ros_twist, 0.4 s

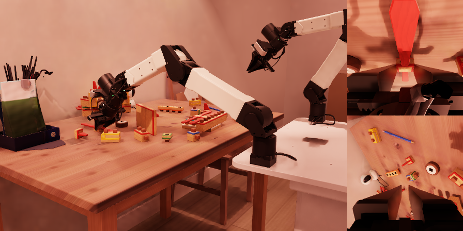R 307 -322 216, 70 9 -71, -69 35 -63, 11. L 664 271 16, 64 -6 -77, 9 100 0, 31. Camera -296 1139 334, 56 -80 -21, -82 -58 0

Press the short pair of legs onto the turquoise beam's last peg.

right_twist: {linear: {x: 0.000, y: 0.000, z: 0.000}, angular: {x: 0.00, y: 0.00, z: 0.00}}
right_gripper: {position: 0.009}
left_twist: {linear: {x: -0.004, y: 0.000, z: 0.032}, angular: {x: 0.00, y: 0.01, z: 0.00}}
left_gripper: {position: 0.018}
